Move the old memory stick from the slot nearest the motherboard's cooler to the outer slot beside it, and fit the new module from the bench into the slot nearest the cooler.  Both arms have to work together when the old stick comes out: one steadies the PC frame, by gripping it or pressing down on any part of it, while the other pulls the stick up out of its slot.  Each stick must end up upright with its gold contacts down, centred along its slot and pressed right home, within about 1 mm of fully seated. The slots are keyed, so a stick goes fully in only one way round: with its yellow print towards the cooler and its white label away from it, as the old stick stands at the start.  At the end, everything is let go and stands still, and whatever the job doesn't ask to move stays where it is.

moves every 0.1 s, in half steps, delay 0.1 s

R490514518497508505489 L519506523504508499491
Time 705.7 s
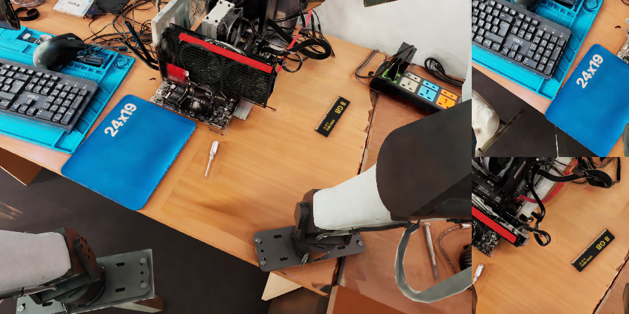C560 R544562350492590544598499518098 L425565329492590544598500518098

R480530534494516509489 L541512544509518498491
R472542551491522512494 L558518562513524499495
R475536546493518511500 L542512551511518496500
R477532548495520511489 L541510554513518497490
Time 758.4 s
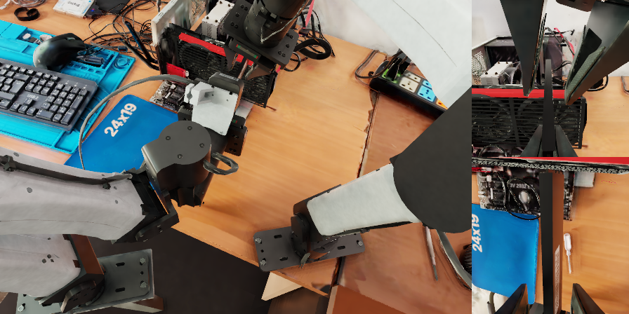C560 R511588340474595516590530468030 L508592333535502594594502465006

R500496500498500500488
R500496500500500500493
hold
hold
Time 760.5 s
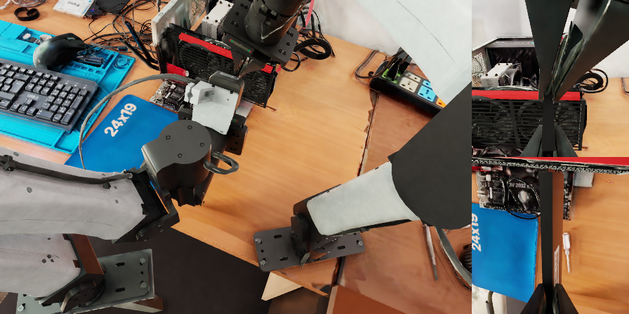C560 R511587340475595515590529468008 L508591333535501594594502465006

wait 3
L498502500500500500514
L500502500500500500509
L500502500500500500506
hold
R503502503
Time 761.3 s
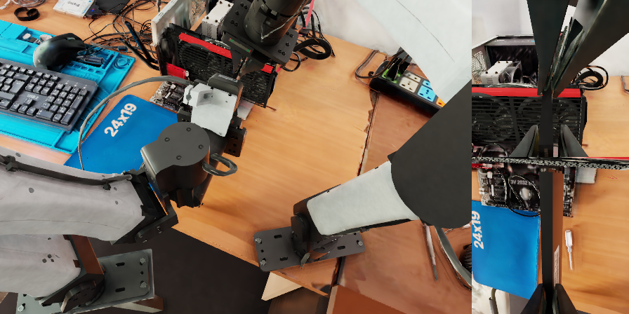C560 R511587339473595514589530467008 L508592332535502594594502465015

R503500503 L502496502
R503502503
R503500503 L502498500502500500515
R503500503 L502496500502500500515
R503500503 L502496500502500500508
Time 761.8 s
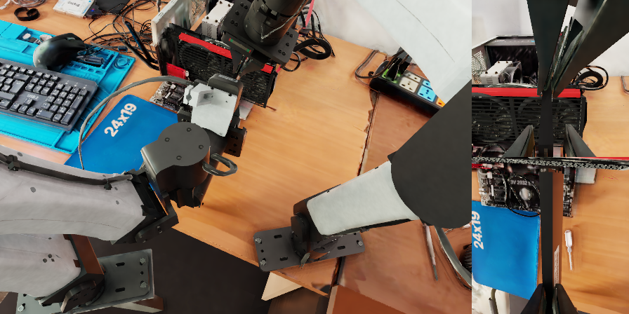C560 R511587339473595515589530467008 L508592332535502594594502465025

hold
hold
hold
R500478502
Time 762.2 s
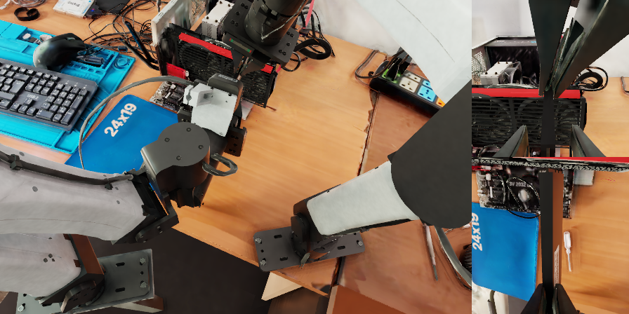C560 R511587340474595515590530467008 L508592332535501594594502465029

R500458502
R504454530506502499493
R512466556509504496493
R514490546505502495493
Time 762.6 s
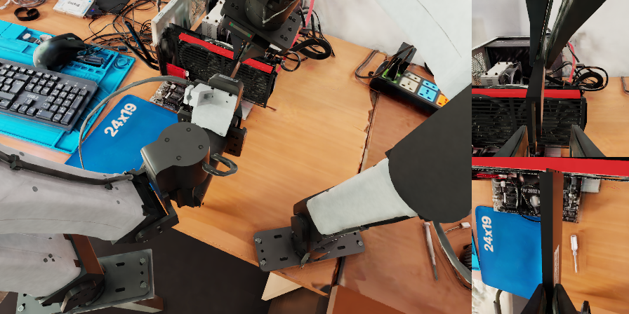C560 R511581343473594520589532468008 L508592332535501594594502465029

R516506555506502491493
R514506567512502492493
R514504589518504494493
R511500578517502496493
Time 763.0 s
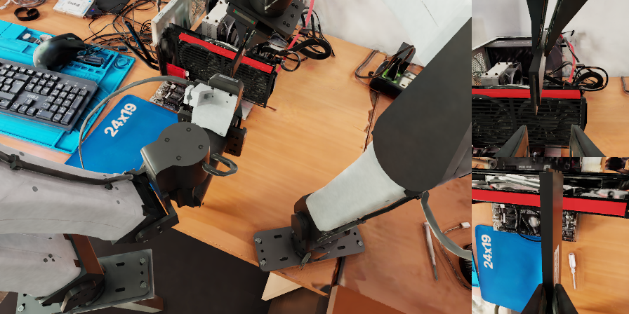C560 R513582351477595522589530466008 L508592332535501594594502465029

R510500582517502496493
R511500587517502496493
R514502602519502496493
R510502582515502497493
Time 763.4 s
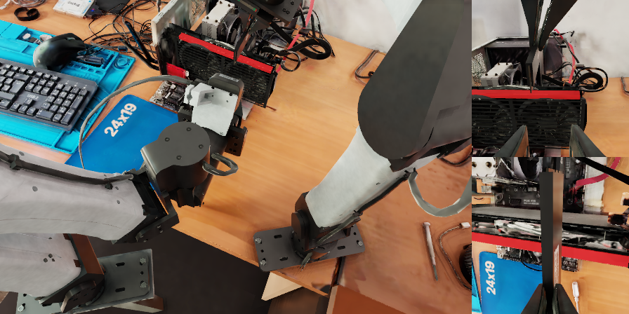C560 R516584363480594529589530466008 L508592333535501594594502465029

R510504580513500499493
R511502585508498502493
R517506598508498502493
R511508576505498503493
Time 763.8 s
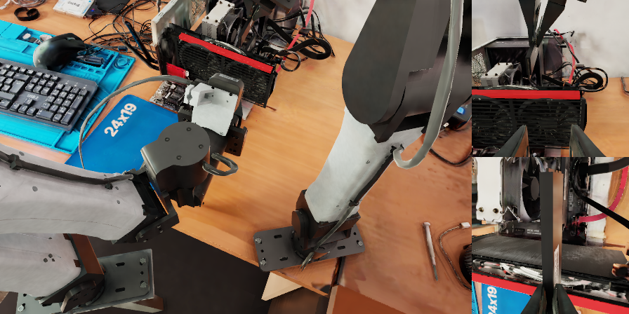C560 R518585375482593533589530466008 L508592333535501594594502465029

R502522564501496506493
R496530563496494509493
R494530562496494509493
R492554552491496510493
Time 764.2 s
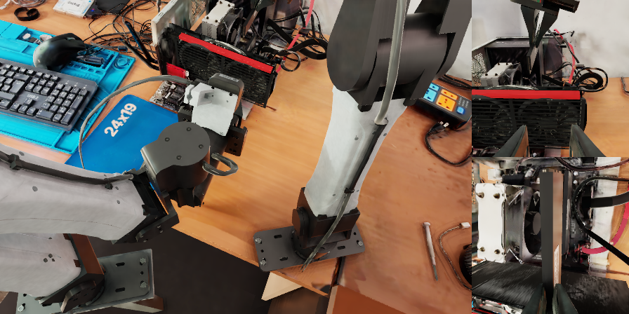C560 R520589386481593533589530465008 L508592333535501594594502465029

R488568536488496509493
R483558529490496510493
R479566530490496510493
R478568532491498512493
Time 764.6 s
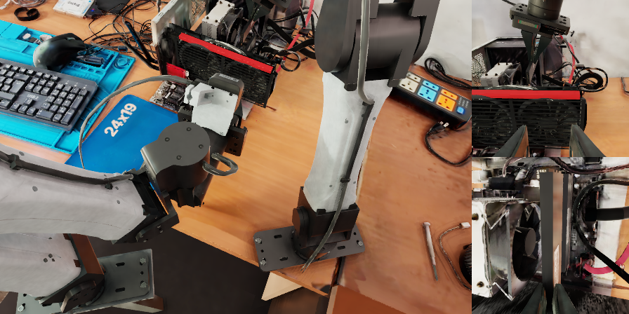C560 R520600391479594526588529463008 L508592333535501594594502465029

R481550529495498511493
R482550525496498509493
R483548521496500507493
R486540517496500507493
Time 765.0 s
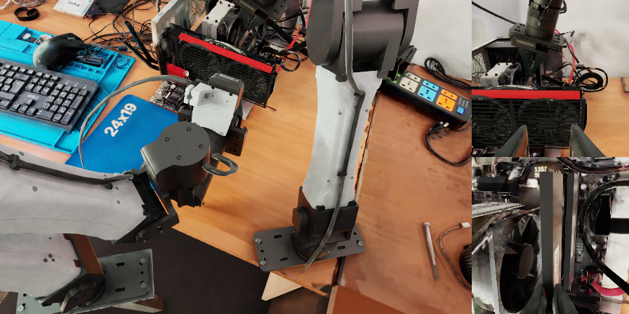C560 R518608394477595523588530463008 L508592333535501594594502465029

R485546511492500506493
R486548507492500506493
R487546505493500505493
R489544504493500505493
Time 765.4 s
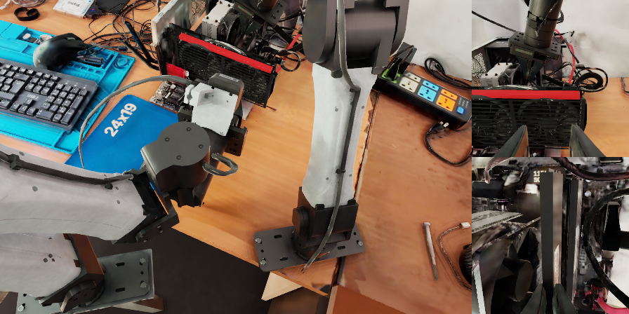C560 R518612396476595522588530463008 L508592333535501594594502465029

R492542498493500505493
R495542495493502505493
R495538495493500505493
R497536495495500505493
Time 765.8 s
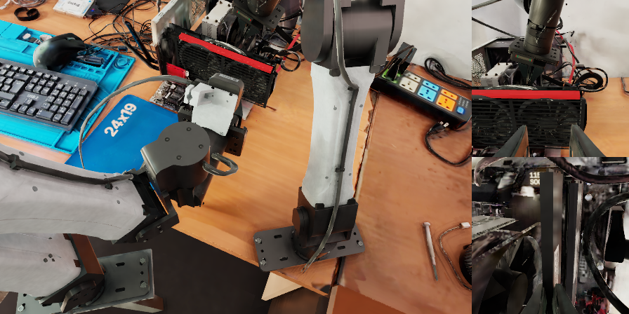C560 R518616396476595521588530463007 L508592333535501594594502465029

R499534496495500503493
R499536494493500503493
R499528496495500503493
R498522498
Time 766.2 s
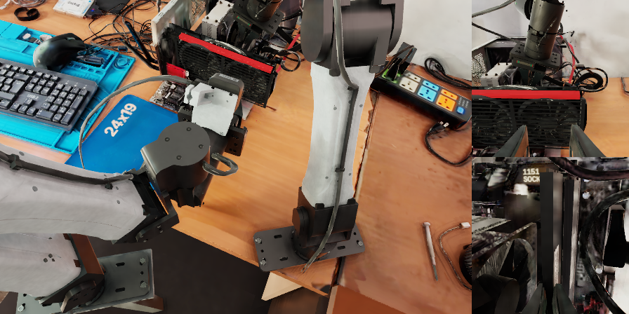C560 R518618396477595521588530463007 L508592333535501594594502465029

R499522496495500503493
R499520496493500503493
R499520496493500503493
R499520494493500503493
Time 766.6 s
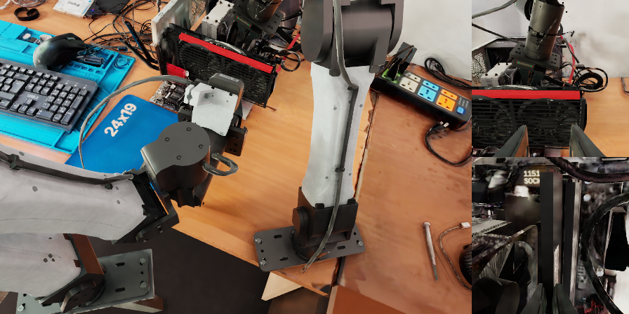C560 R518619396476595522588530463007 L508592333535501594594502465029

R499518494495500503493
R499512496
R499508496
R500504498
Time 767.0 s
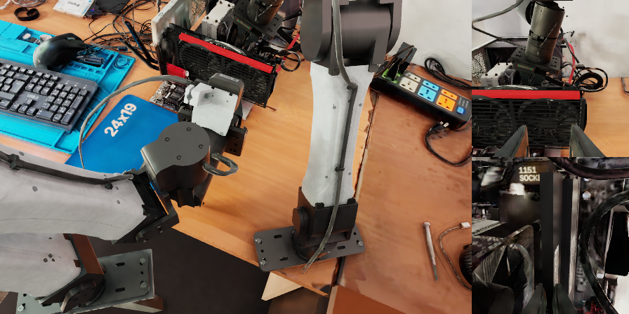C560 R517620396475595520587531462007 L508591333535501594594502465029

R500504498
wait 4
R498500498
R494502499
R494502499
R494500499
hold
hold
R498504500
R498506500
R500508500
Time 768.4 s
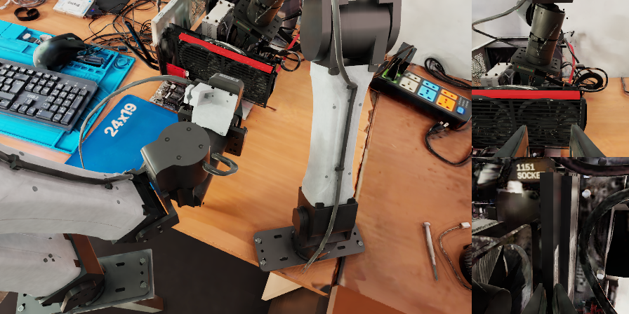C560 R517621396475595520587531462007 L508591333535501594594502465029

R500508500
R500508500
R500510500
R500510500
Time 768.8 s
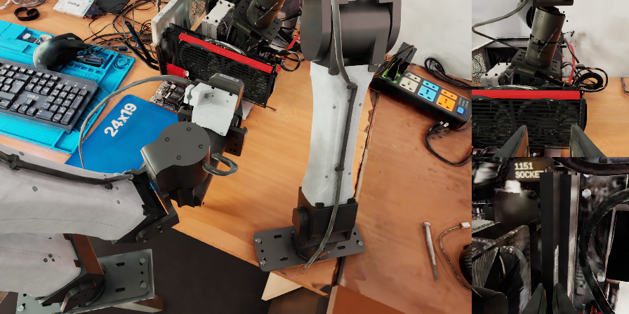C560 R517622396475595520587531462007 L508591333535501594594502465029

R500512500
R500512500
R500512500
R500510500
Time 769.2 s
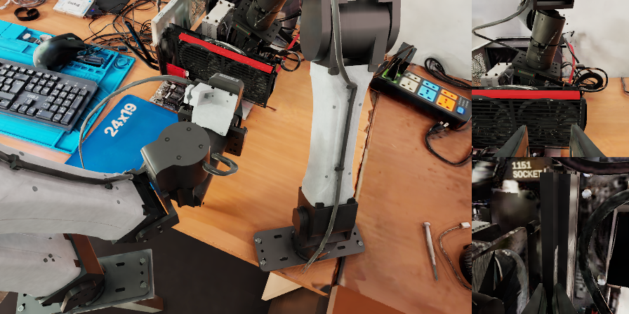C560 R517624396474595520587532462007 L508591333535501594594502465029

R500508500
R500506500
R500506500
R500506500
R500506500
R500506500
R500506500
R500506500
R500506500
R500504500
R500504500
R500504500
R500504500
R500500502
R502494502
R502494502
R502494502
R502496502
R501498504
R501500504
R503502505
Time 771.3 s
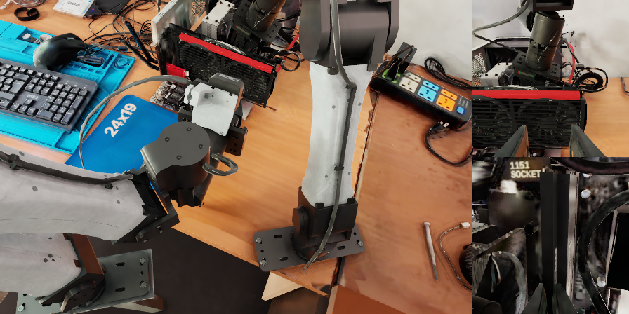C560 R517624396475595519587531462007 L508591333535501594594502465029

R503504505
R503506505
R503506505
R503506505
R503506505
R503506505
R503506505
R503506505
R503506505
R503506505
R503504505500500500514
R503500505500500500510
R503500505500500500512
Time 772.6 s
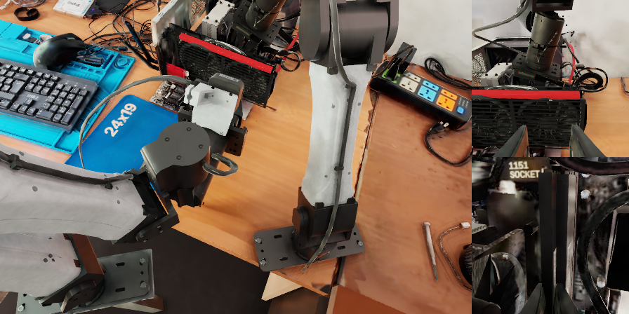C560 R517624396475595519587531462013 L508591333535501594594502465029

R506500501
R506496501
R506492499502500500500
R502482498503500503500
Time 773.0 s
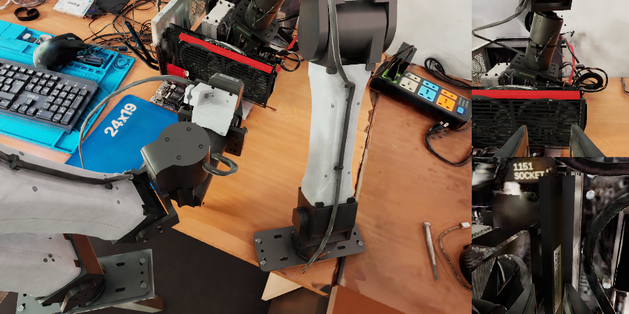C560 R516624396474595519586532461020 L508591333535501594594502465029

R500474500505500505500
R500474500507498506500
R500474498507498506500
R500474498507496506500
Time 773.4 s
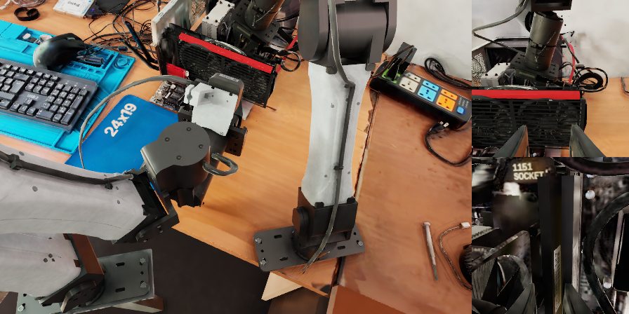C560 R516624396474595520586532460020 L508591333535501594594502465029

R500476498505496505500
R500474498505496505500
R498474498505496505500
R498474498505496505500
R498476498505496505500
R500476498505498505484
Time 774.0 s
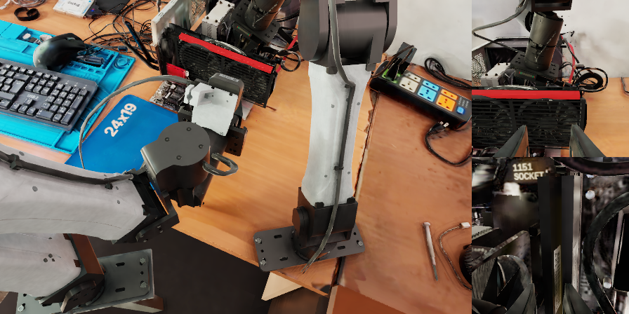C560 R516624396474595520586532460020 L508591333535501594594502465029

R500476498505498505484
R498474500505496505494
R496474499505496505500
R497474497505496503500
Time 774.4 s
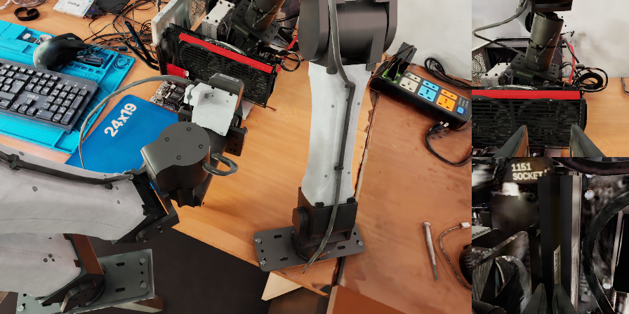C560 R516624396474595520586532460007 L508591333535501594594502465029

R496474499505496503500
R498476500505498503493
R498480500503498503493
R498484500502498502494
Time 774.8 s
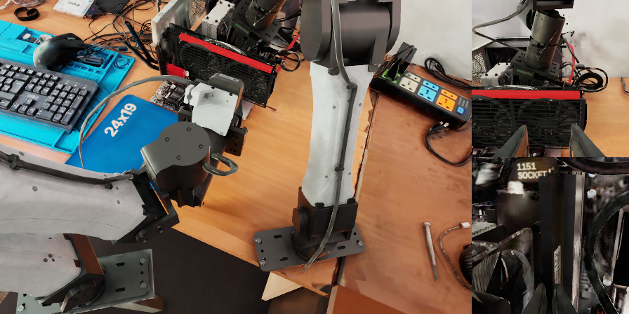C560 R516623396473594521586534461007 L508591333535501594594502465029

R500492502
hold
R501504506
R499510512
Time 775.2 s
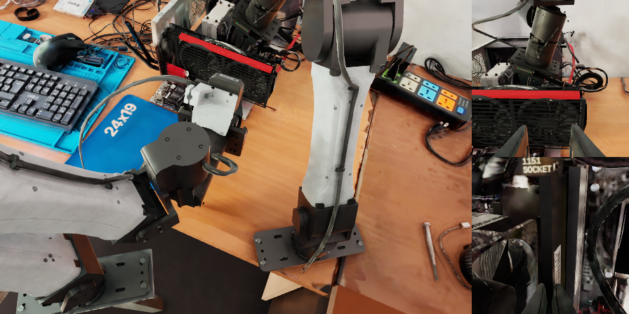C560 R516622395471594520586534462007 L508591333535501594594502465029

R499514512
R499518512
R502520511
R505522507
R505524505
R506524501
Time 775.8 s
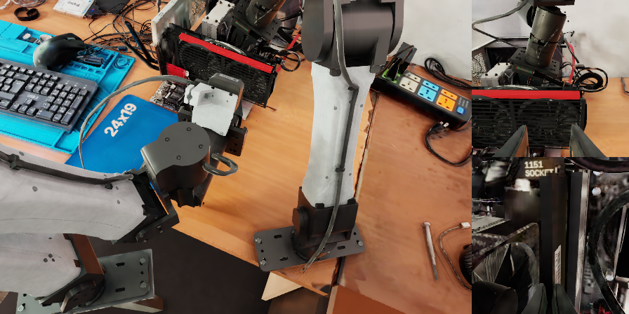C560 R516622396471593521586535462007 L508591333535501594594502465029

R503522503
R502520502
R502524500498502498494
R502526498497502497494
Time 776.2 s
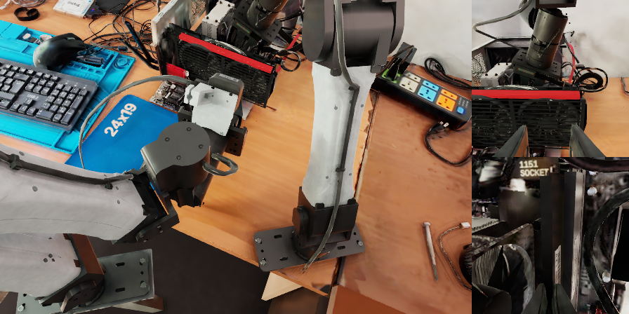C560 R517622396471593521586535462007 L508591333535501594594502465029

R505530497495502495494
R505532495495502495494
R506536493493502494494
R506540491491502494494
R506540491493502494494
R506538491493502494494
R506538491493502494494
R506538491491502494494
R506538491491502494494
R506538491491502494494
R508538492493502494494
R508536492493502494494
R508536492493502494494
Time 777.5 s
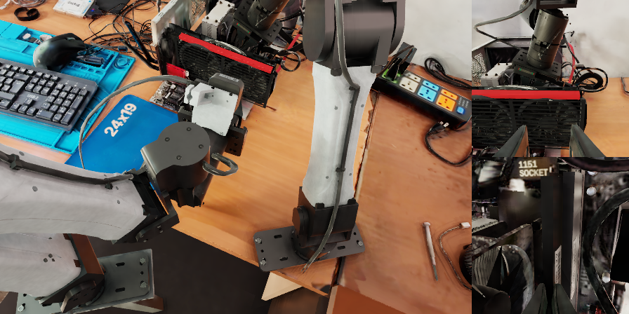C560 R517623396470593521585536462007 L508591333535501594594502465029

R508536492491502494494
R508536492491502494494
R509538490491502494494
R511540488489502493494
R514544485490502491494
R516546483488502491494
R514546483488502491494
R514544483488502491494
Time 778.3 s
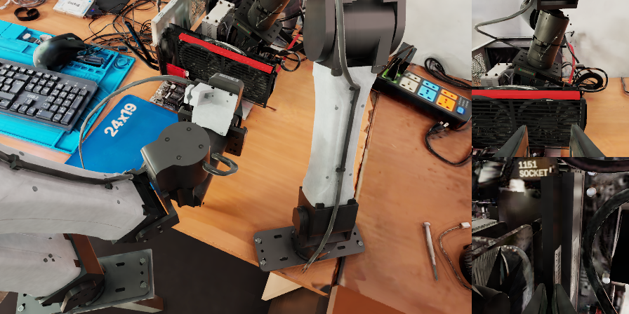C560 R517623396470593521585536462007 L508591333535501594594502465029

R512544482488502491494
R514544483488502491494
R514544483488502491494
R514544483488502491494
R512544482488502491494
R514544483488502491494
R515546481488502491494
R515548479486502491494
R515548479486502491494
R517550477484502490494
R517550477484502490494
R516550477484500490494
R514550476486500491494
R514550476486500491494
R514550476484500490494
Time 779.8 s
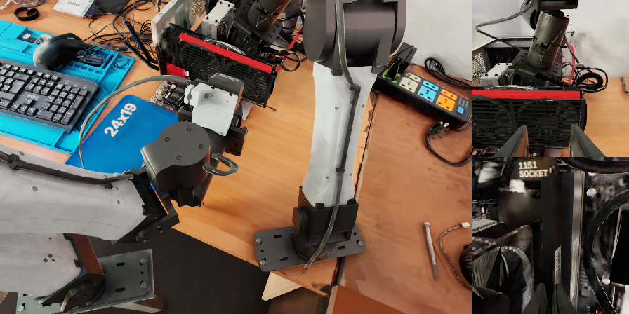C560 R517623396470593522585536462007 L508591333535501594594502465029

R516548477484500490494
R516548475484502490494
R516548475484500490494
R514552474482500490494
R514554473482500488494
R514554473482500488494
R516554473482502488494
R518554473482502488494
R518554473482502488494
R518554473482502488494
R516554473482502488494
R518554473482502488494
R518554473482502488494
R513542480486500489494
R509528488490500490494
R506516493494500490494
R502504500498500491494
R502492498497500493494
R502478498499500494494
R502478498
R502480500
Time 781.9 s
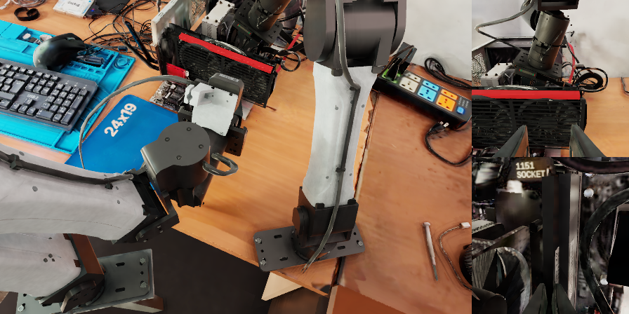C560 R517623396471593521585536462007 L508591333535501594594502465029

R502480500
R502480500
R502482500
R502488500
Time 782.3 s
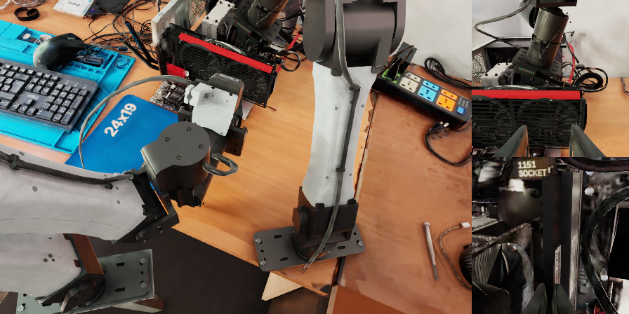C560 R517622395472594521586535462007 L508591333535501594594502465029

R504492501
R502494500
R502494502
R502494502
R502494502
R502494502
R502494502
R502494500
R502496500
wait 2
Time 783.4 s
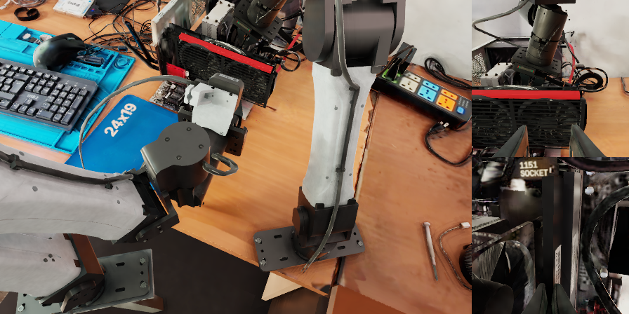C560 R517621395472594521586534462007 L508591333535501594594502465029

hold
hold
hold
hold
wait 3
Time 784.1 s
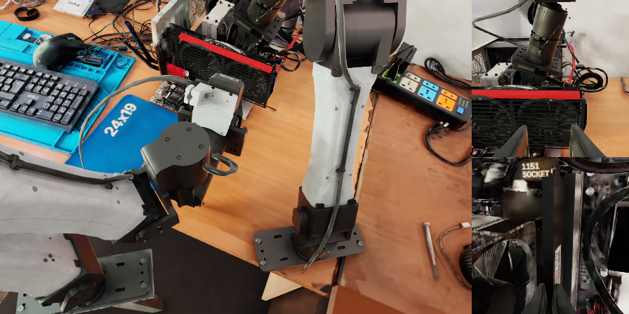C560 R517620396472594521586534462007 L508591333535501594594502465029

hold
R495508505
R494512509
R493518511500498502494
R495522513
R497524512
R498526510
R500528508
R500530508
R499530506
R501530504
R500532502
R500530502
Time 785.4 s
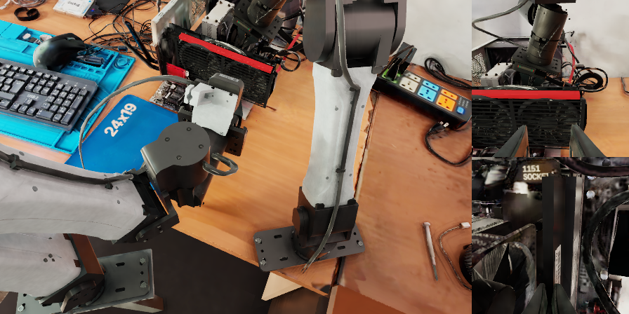C560 R517621396473594522586534463007 L508591333535501594594502465029

R500532498493500503494
R501534496493500503494
R503536495492500500494
R504540493490500500494
R504542491490500500494
R505546489488500499494
R505546489488500499494
R505546489488500499494
R505546489488500499494
R505546489488500499494
R505544489488500499494
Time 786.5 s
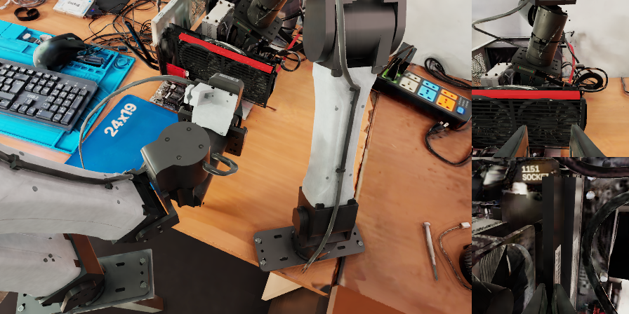C560 R517622396473594522587534463007 L508591333535501594594502465029

R504538491490502500494
R504526491492502500494
R505522489492500498494
R505520489492500498494
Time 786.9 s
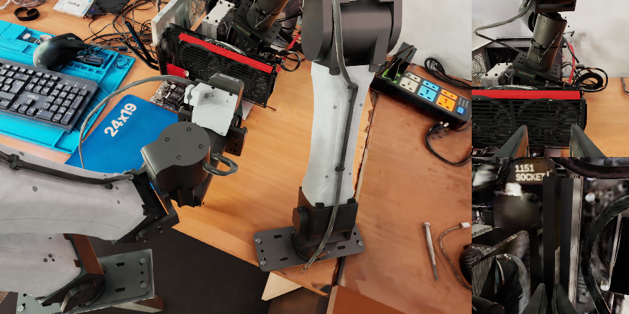C560 R517624396472594521586534463007 L508591333535501594594502465029

R505518489492500498494
R505516489494500499494
R505516489494500499494
R503518488492500498494
R505520487492500498494
R506522485490500498494
R506524483490502498494
R506524483490502498494
R506524483490502498494
R506524483490502498494
R506524483490500498494
R506524483490500498494
R504524482490500498494
R506524483490502498494
R506524483490502498494
R506528483489502495494
R504532481487502495494
R504530481487502495494
R504530481487502495494
R504530481487502495494
R506530481487502495494
R504530481487502495494
R504530481487502495494
R504530481487502495494
R506530481487502495494
R505534479487502495494
R505538477485502494494
R505538477485502494494
R505538477485502494494
R505538477485502494494
R505538477485502494494
R505538477485502494494
R505538477485502494494
R505538477485502494494
R505538477485502494494
R504526482489502495494
R503514488495502497494
R500502492497502497494
R499490496500502498494
R501478494
R501466494502502500494
R501466494
R501466494
R501466494
R501468494
R501468494
R501468494
R501468494
R501468494
R501474496
R498480500
R498486500
R498492500
R498494500
R500496498
R500498498
hold
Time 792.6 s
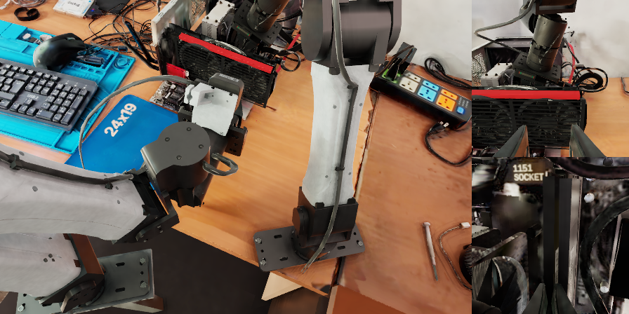C560 R517625396472594521586534463007 L508591333535501594594502465029

R499500496
R499502494
R502506492498502500494
R502508492496502499494
